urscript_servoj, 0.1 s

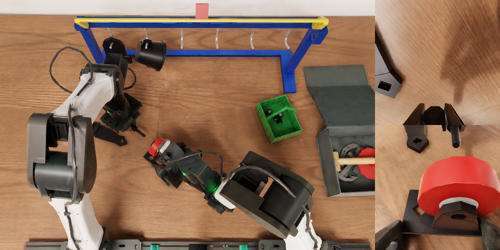R joints 55 120 35 56 -1 0, 261 103 13, 50 69 -51, 81 -59 0, 68. L joints -6 117 80 -58 8 -56, 347 195 41, -11 -13 -98, 78 -62 0, 16. Camera 42 35 898, 34 -1 -94, 0 -100 0
servoj([0.9567, 2.0996, 0.6076, 0.9732, -0.0115, 0.0005]) # right
rq_move(75) # right
servoj([-0.1113, 2.0419, 1.3993, -1.0133, 0.1447, -0.9839]) # left
rq_move(213) # left

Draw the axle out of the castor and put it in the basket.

servoj([0.9577, 2.1103, 0.6043, 0.9756, -0.0183, -0.0016]) # right
rq_move(1) # right
servoj([-0.1043, 2.0229, 1.4306, -1.0665, 0.1508, -0.9769]) # left
rq_move(222) # left
